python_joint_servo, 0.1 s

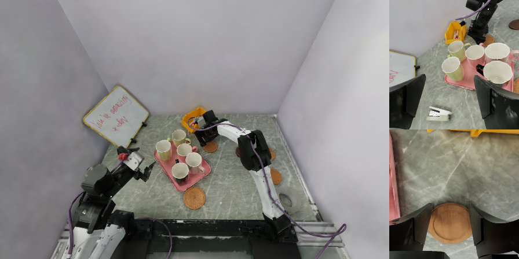R joints 27 138 110 -32 -9 -14, 487 -42 18, 38 36 -85, 69 -73 0, 66. L joints -9 19 31 -18 21 22, 219 219 268, 86 -50 -8, -50 -80 -34, 87. Camera -120 8 816, 66 2 -75, 1 -100 -1
right.servo_j([0.477, 2.409, 1.913, -0.553, -0.161, -0.246])
right.gripper.move(0.066)
left.servo_j([-0.157, 0.332, 0.542, -0.311, 0.372, 0.379])
left.gripper.move(0.087)

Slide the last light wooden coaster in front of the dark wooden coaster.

right.servo_j([0.442, 2.297, 1.687, -0.459, -0.174, -0.274])
